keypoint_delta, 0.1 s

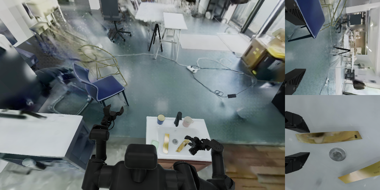R 492 1226 486, -19 88 44, -55 -46 69, 55. L -211 934 700, 19 27 95, 98 -1 -19, 108. Camera 1152, 2 75 67, 100 -3 0

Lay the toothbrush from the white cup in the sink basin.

R502463490504502498498498503
